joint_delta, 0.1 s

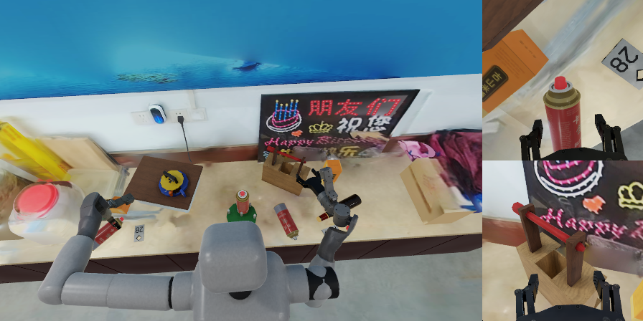R joints -3 8 34 -124 -7 48 56, 468 -318 273, 92 29 -28, 30 -95 0, 72. L joints 47 97 -25 -83 -22 39 -52, 359 607 99, 13 19 -97, -70 -68 -23, 71. Camera -85 -13 1249, 55 -1 -83, -5 -100 -2

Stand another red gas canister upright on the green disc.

L548497475517503492526501
